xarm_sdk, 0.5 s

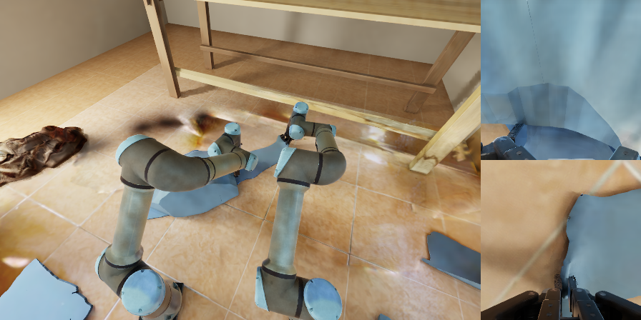R 890 -293 36, 19 6 -98, -31 95 0, 9. L 644 37 31, 0 0 -100, 95 31 0, 88. Camera -121 -32 980, 67 3 -74, 4 -100 0
right.set_servo_cartesian([889.6, -293.3, 36.3, -180.0, 11.2, -162.2])
right.set_gripper_position(89)
left.set_servo_cartesian([644.3, 36.9, 30.9, -179.9, -0.2, 107.9])
left.set_gripper_position(850)

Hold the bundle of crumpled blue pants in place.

right.set_servo_cartesian([892.0, -331.7, 36.1, -180.0, 11.2, -163.8])
right.set_gripper_position(0)
left.set_servo_cartesian([644.2, 37.1, 30.8, -179.9, -0.2, 107.9])
